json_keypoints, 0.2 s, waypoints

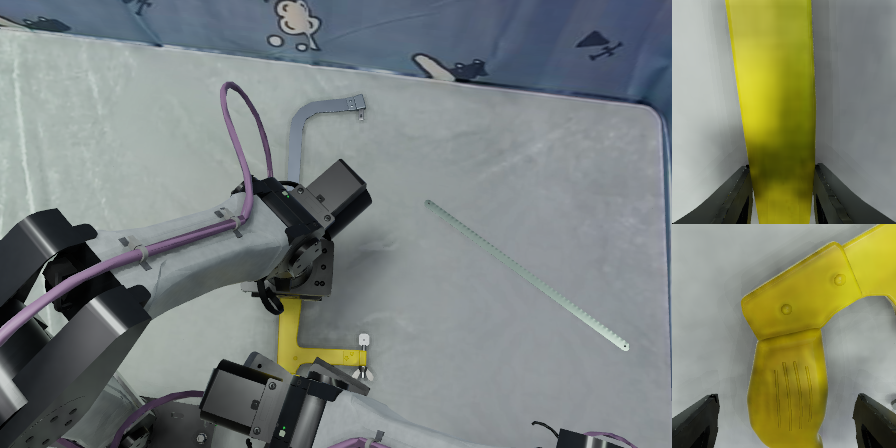R 39 16 34, 0 2 -100, 93 -36 0, 66. L 200 75 14, -1 1 -100, 10 -100 -1, 29. Camera 53 -5 800, 28 4 -96, 15 -99 0
{"right": {"points": [38.9, 13.5, 154.4, -1.0, 31.8, 34.6, 79.6, 0.5, 34.2]}, "left": {"points": [201.4, 73.7, 133.9, 202.2, 50.3, 13.6, 197.5, 99.4, 14.2]}}

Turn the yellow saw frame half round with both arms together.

{"right": {"points": [54.8, -40.6, 182.2, 14.4, -26.2, 62.0, 95.3, -57.9, 62.4]}, "left": {"points": [201.9, 74.2, 133.9, 201.6, 57.0, 13.7, 198.2, 92.7, 14.0]}}
